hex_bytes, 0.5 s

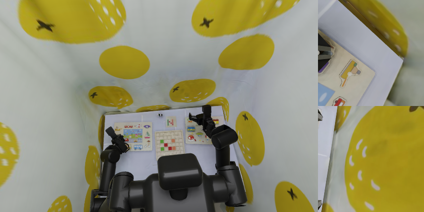R 242 1029 422, -21 58 79, 97 3 23, 107. L -344 1210 287, -36 82 44, 78 1 63, 7. Camera 1249, -2 91 41, 100 2 0

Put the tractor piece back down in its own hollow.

8008008008008008000007ED7F881E8038047FFFC3
